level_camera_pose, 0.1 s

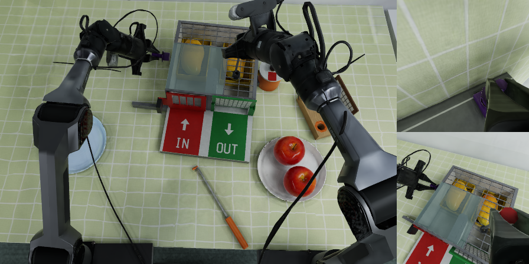R 101 590 470, -25 69 68, 94 2 33, 18. L -135 807 588, 50 80 32, 11 -43 89, 14. Camera 850, 0 92 38, 100 0 0
R525647367475569568594502533018 L466702397550580532511457589014

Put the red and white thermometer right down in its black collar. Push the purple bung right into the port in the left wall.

R525647367475569568594502533002 L467703397550581531512458590000
